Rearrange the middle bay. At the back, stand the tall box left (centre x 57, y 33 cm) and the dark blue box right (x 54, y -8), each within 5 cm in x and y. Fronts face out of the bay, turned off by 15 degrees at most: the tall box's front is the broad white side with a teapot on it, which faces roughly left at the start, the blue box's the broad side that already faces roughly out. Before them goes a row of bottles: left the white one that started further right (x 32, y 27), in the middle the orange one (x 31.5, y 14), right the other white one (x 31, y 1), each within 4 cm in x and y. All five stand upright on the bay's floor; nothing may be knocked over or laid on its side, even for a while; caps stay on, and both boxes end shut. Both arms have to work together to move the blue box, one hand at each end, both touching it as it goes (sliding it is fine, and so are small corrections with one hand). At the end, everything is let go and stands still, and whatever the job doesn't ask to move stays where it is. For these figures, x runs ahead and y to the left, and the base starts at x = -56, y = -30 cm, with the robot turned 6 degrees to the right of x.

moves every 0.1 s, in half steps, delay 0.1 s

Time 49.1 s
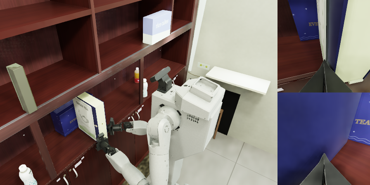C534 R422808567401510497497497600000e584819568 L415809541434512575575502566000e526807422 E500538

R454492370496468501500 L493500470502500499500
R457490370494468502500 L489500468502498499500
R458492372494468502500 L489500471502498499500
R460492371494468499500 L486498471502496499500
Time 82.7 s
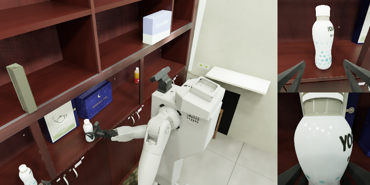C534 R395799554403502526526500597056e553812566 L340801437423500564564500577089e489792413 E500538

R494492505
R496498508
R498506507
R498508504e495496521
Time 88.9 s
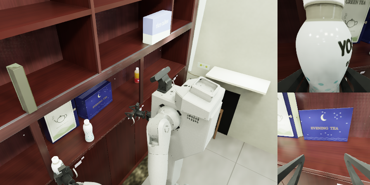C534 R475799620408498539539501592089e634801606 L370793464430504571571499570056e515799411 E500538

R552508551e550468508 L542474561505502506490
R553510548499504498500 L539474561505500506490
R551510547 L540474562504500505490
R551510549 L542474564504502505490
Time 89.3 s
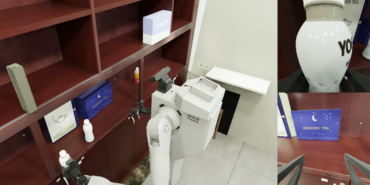C534 R485799631409499541541501591089e643794608 L378793476430504571571499570056e522802414 E500538

R553506556500504500500 L540472562505502506490
R552506554 L539474561505500506490
R551510549 L540474562505500506490
R549512551500502497500 L539474563505500506490
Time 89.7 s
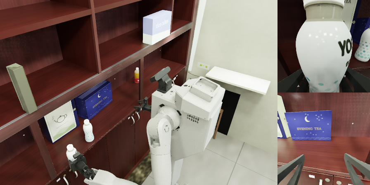C534 R494798642410498543543501590089e651786612 L386793488430504571571499570056e527805417 E500538

R550510555e536464506 L539474563504500505490
R549510553500504497500e534466502 L538472562504500505490
R552512554 L538470562505502506490e521516532
R549516551498504497500 L538472562505502506490e520518535
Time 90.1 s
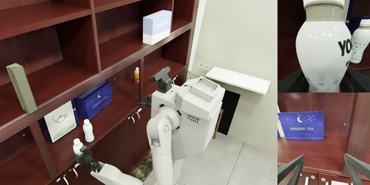C534 R503798653411497545545500589089e658778615 L394793501430505571572500570056e532807421 E500538

R548510556 L536472563506500505490
R544508557 L537470567506500505490
R544510557499502498500e522476499 L534468564505500506490
R545512559499504498500e520484493 L534468564505500506490
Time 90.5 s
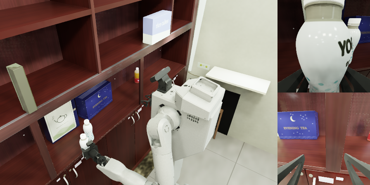C534 R512799665411498546546500589089e663771617 L402794513430505571571500570056e536810427 E500538

R544510560499506498500 L536468563505500506490
R541514557499506498500 L534468564506500508490
R539510561 L534468564508500507490
R533504565500506500500 L532468564506500505490
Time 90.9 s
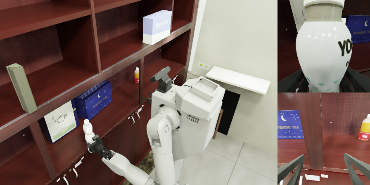C534 R520800677413499549549501587089e665768617 L409794526430505571571500570056e539812432 E500538

R528504569499506498500 L532468564506500505490
R521504569499506498500 L530466565505500506490
R517502571502508499500e487516502 L529466563505500506490
R508498576503508500500e480526503 L528468566508500507490
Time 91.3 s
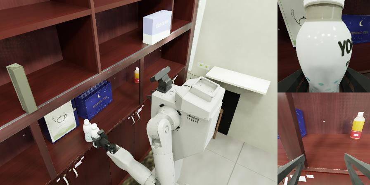C534 R525802690414500552552501586089e665766618 L416794539430505571571501570056e541814438 E500538

R501492579501510502500 L526466566508500507490
R495498575498510501500 L522468568506500505490
R490496574500510503500 L519470567506500505490
R484492576501510502500 L517470567506500505490
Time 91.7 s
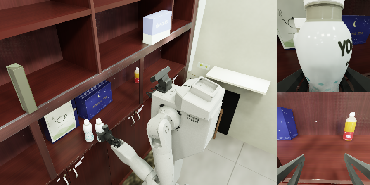C534 R525802704418500557557500582089e660770621 L422794552430505571572500570056e541816445 E500538

R482492577501510502500 L517470567506500505490
R479490577501510502500 L513468569506500505490
R478490575501512502500e446536514 L512468571506500505490
R475490575501512504500e442538512 L511470573506500505490
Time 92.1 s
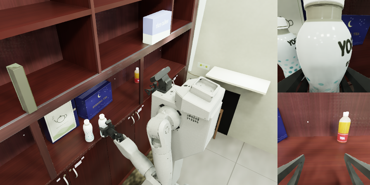C534 R522802719422500562562499578089e652774625 L426794566430505571572501570056e540818454 E500538

R476492572501512504500 L510470572506500505490
R474496573500510503500 L509470570508500504490
R474490573501510502500 L509468570508500504490
R473488574501512502500 L507468571506500505490
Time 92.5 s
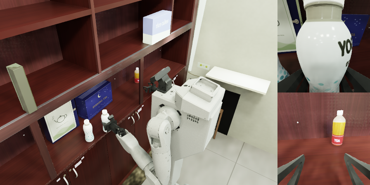C534 R518803732426500568568500574089e640780628 L429794580431505572572501570056e539819464 E500538

R473488574501512502500 L509468573506502505490
R471490573500512503500 L509466573506502505490
R473492572500512503500e422524515 L507466571506500505490
R473492572502510503500e419520515 L506468570508500504490e465500543
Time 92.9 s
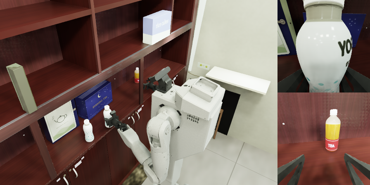C534 R513802747432500573573499568089e628783632 L432794594431505573573501569056e536820474 E500538

R471496568500510503500 L507468567508500504490e460500537
R471496568500512503500 L503470555506502505490
R473490564500510503500 L498472538506500505490
R480488544500506503500 L495472524506498505490
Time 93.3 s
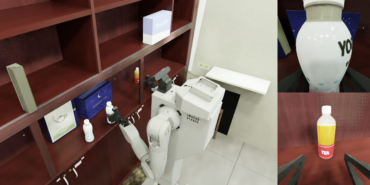C534 R509802760437500578578499563089e613786635 L434795607432505573573501568056e531820480 E500538

R490490520 L500478520508498507490e472500503
R496496505 L503486520509500506490e470500497
L498496511506502505490
L490500500505498504490
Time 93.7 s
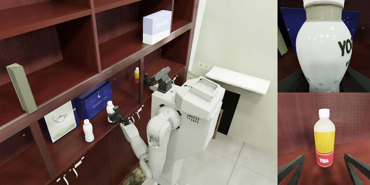C534 R506800764439499579579500561089e607785637 L436798611432505573573500568056e529820481 E500538

L492494499506498505490
L494484499506500505490e481500491
L496488498e479500488
L493492498
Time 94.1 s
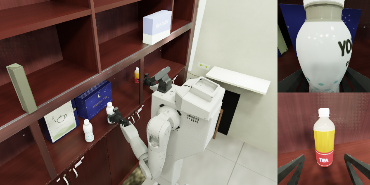C534 R506800765439499579579500561089e607785637 L435800611432503573573500568056e528820480 E500538

L494498499
L494504499
L497508500
L497506500
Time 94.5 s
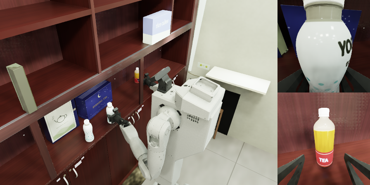C534 R507800765439499579579500561089e607785637 L435800611432501573573500568056e526820479 E500538

L497504500
L499504498
L499502498
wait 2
R484500519 L497502500500500500535
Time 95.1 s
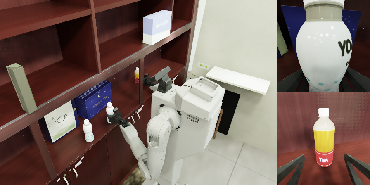C534 R507800765439499579579500561089e606785638 L434800611432500573573501568056e526820479 E500538

R468500538 L499502498500500500535
R458492548 L499502498500500500530
R454480549 L500498500500500500509
R458482548 L517496483
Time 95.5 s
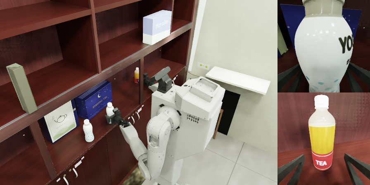C534 R503803771439501579579499561089e597783640 L434801611432500573573501568089e527820478 E500538

R463488547 L536496464
R465490540 L543498457
R467488536 L540508463e522500452
R472488530 L530506470
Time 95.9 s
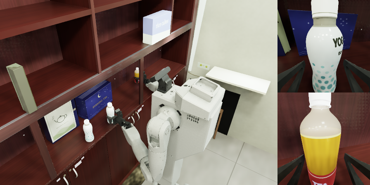C534 R496803780439500579579499561089e581778644 L440799605431500573573500569089e530820473 E500538

R483488517 L517502483
R489492505 L512498486
R494498499 L512498486
L514498485
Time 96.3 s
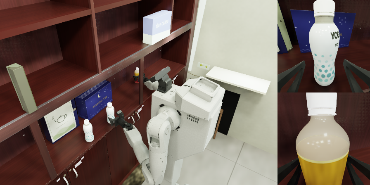C534 R493800783439499579579500561089e573773645 L443799601431500573573500569089e532820468 E500538

L515504487
L515502489
L515498489
L513498488
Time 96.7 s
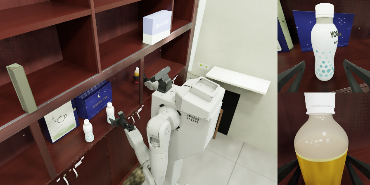C534 R493800783439499579579500561089e573773645 L445799599431500573573500569089e534820465 E500538

L511500492
L505502496
hold
hold
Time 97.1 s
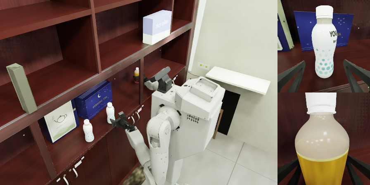C534 R493800783439499579579500561089e573773645 L447799597431500573573500569089e535819463 E500538

hold
R500500500500500500460 L492498471
R500500500500500500460 L483498443500496500500
R500500500500500500460 L477500428
R501500502500500500460 L478502429500496500500
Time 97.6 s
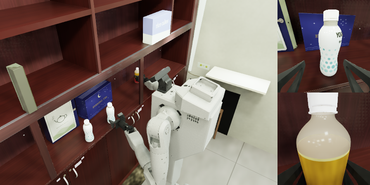C534 R493800783439499579579500561059e573773645 L445798591430500572572500570089e535819459 E500538

R503500500500500500460 L479500431500498500500
R503500500500500500460 L479498431500496500500
R503476500500500500460 L479498431
R503454498 L480498433500496500500
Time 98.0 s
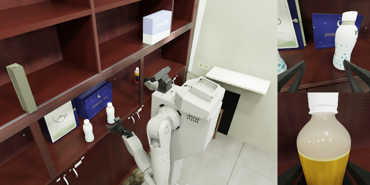C534 R493800783439499579579500561058e574774645 L440798577428500570570500572089e536817448 E500538

R500442493 L478500432
R513440488 L480500433500496500500
R522434479506500505490 L478498429
R522440472506496505490 L479498431500496500500
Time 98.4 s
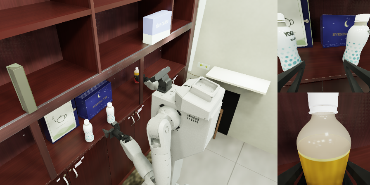C534 R493797778438503579579500562058e583777644 L435797563426500568568500574089e538814439 E500538

R526462461504496502490 L478498432e516484461
R522472472 L490500463
R522474459507496502490 L489500458500496500500
R525472452505496504490 L486498451
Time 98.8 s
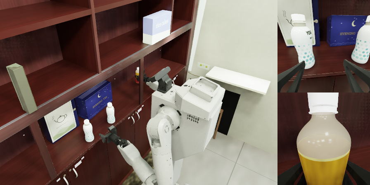C534 R496794771437503577577500563058e596781642 L431797552425501566566501575089e540811432 E500538

R530468439505494504490 L475494432500496500500
R536474437505496504490 L475500429498496501500
R534476438505496504490e576512472 L480500435500496500500
R532476435505494504490e573510471 L480500435
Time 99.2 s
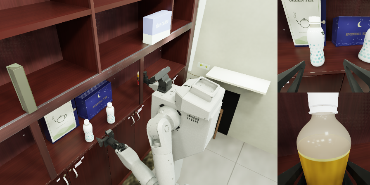C534 R502794758434502575575501566058e611784637 L426796539423500564564501577089e541808425 E500538

R529478432504494502490 L479498434500496500500
R528480433504494502490 L478498432
R530476436504496502490 L479498434500496500500
R530472436505496504490 L479500434
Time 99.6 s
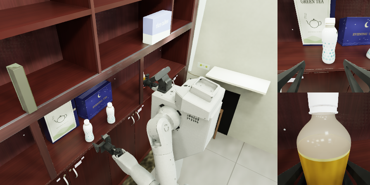C534 R507795744432503573573501568058e625785632 L421796526421500562562500579089e543804418 E500538

R527470436505494504490 L480500435500496500500
R527474436505494504490 L483500443e515486484
R526476434505494504490 L485500452499498498500
R526476434505494504490e552496467 L485500456500496497500
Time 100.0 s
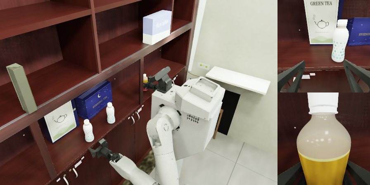C534 R513794731430503571571501570058e637784626 L416795514420500560560501580089e545801414 E500538

R525476432505494504490e550498463 L493502473
R524478431505496504490 L499504491
R520484429504494502490
R520482429504494502490
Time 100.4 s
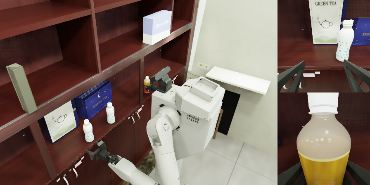C534 R519794718427503569569501573058e648783619 L415794509419500559559501581089e546800412 E500538

R519476431505494504490
R516474431504494505490
R514478428504496505490e534500458
R513480426504496505490e531504455
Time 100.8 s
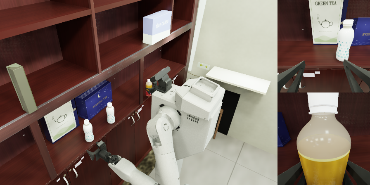C534 R523793704425503566566500575058e656781613 L415795509419500559559500581089e546800412 E500538

R510480429504496505490
R502484429502496503490
R496480426504494505490
R492474429505494504490
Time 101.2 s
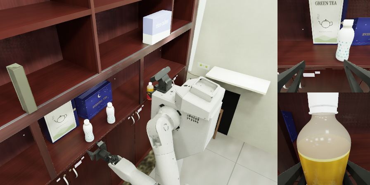C534 R525794689423503564564501577058e662781605 L415795509419501559559500581089e546800412 E500538

R484474430504496505490
R475478429504496505490e500518470
R472476431504494505490e494522472
R468472436505496506490
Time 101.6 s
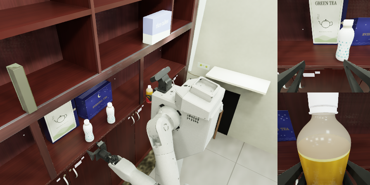C534 R522794675421504562562500579058e664782600 L415795509419501559559500581089e546800412 E500538

R462474438505498506490
R459470441505496506490
R456462443506496508490
R454466444505498506490
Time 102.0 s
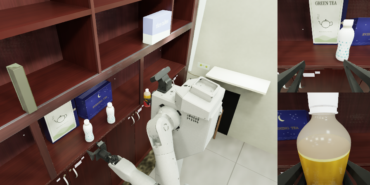C534 R515795662420504560560500580058e662786596 L415795509419501559559500581089e546800412 E500538

R453470445505498506490
R452466448505498506490
R451466449505498506490e461540481
R451464449504496509490e459542478
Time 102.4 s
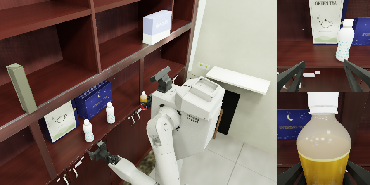C534 R507795650419504559559499581058e657791594 L415795509419501559559500581089e546800412 E500538

R451464449504498509490
R452468448503498508490
R451466449503498508490
R450464452506498508490
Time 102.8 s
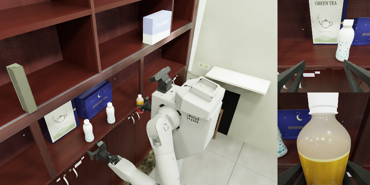C534 R498795638418504557557500582058e650799590 L415795509419501559559500581089e546800412 E500538

R450466452506498508490
R449468451503498508490
R449470453502500506490e446538473
R449470453503500508490e443536470
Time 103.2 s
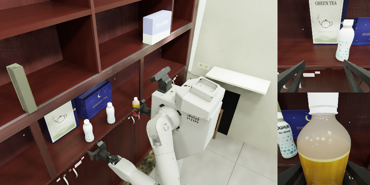C534 R489795627417504555555499583058e642804587 L415795509419501559559500581089e546800412 E500538

R449470453503500508490
R450472452503498508490
R450470455503498508490
R450470455503500508490
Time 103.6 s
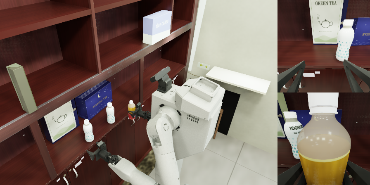C534 R479795615416503554554499584058e632810581 L415795509419501559559500581089e546800412 E500538

R447470455503500508490
R446470453503498508490
R447470455502498506490
R447470457502500506490e441520466
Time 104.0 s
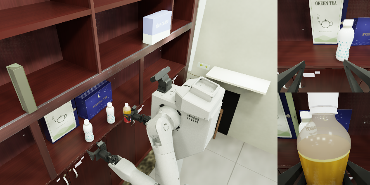C534 R469795604415503552552499585058e622815577 L415795509419501559559500581089e546800412 E500538

R447470457503500508490e438518463
R444472454501498509490
R443472455500498507490
R442472461502498506490
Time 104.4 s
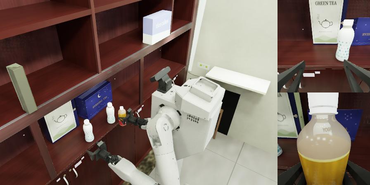C534 R459795594414503550550499586058e611818571 L415795509419501559559500581089e546800412 E500538

R438468466503498508490
R436470467503498508490
R433470472502498506490
R431470474502498506490
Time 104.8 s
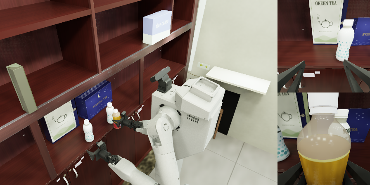C534 R447795586413503548548499587058e600819567 L415795509419501559559500581089e546800412 E500538

R427468481501496509490
R425468485501496509490
R425468493503496508490
R423466497501494509490
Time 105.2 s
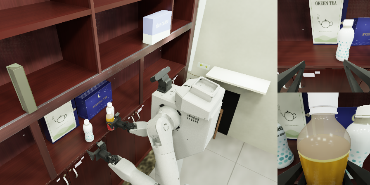C534 R434796582412503547547499588058e587820565 L415795509419501559559500581089e546800412 E500538

R426464500501494509490e428492500 Le506504508
R429466505500496507490e431490501 Le506504508
R439470505500498507490
R448474503501496509490
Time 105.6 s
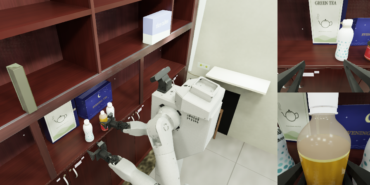C534 R421796582410503543543499590058e576818565 L415795509419501559559499581089e547800413 E500538

R462484503503498508490
R474492504502498506490
R486498501502498506490e489496518
R493496500500500507490e494498519
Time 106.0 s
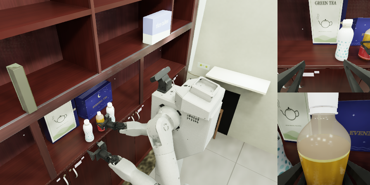C534 R415799582409503542542499591058e571817566 L415795509419500559559500581089e547800413 E500538

R495492504502500506490
R496486508
R498492507
R498498504
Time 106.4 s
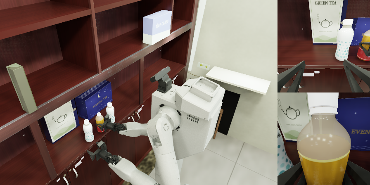C534 R414800581409502541541500591058e570817568 L415795509419501559559500581089e547800413 E500538

R498502504
R498506504
R498508504e500498517
R500506503e499498516
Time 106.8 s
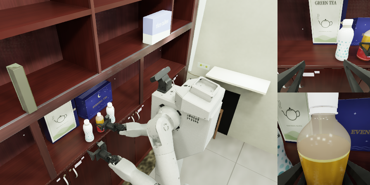C534 R414800581409500542542500591058e570817568 L415795509419501559559500581089e547800413 E500538

hold
hold
hold
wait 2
R500502500500500500533
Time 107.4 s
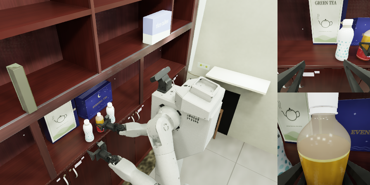C534 R414800581409499542542500591058e570817570 L415795509419501559559500581089e547800413 E500538

R500504500500500500533
R500502503500500500529
R500498500501500502509
R499496498
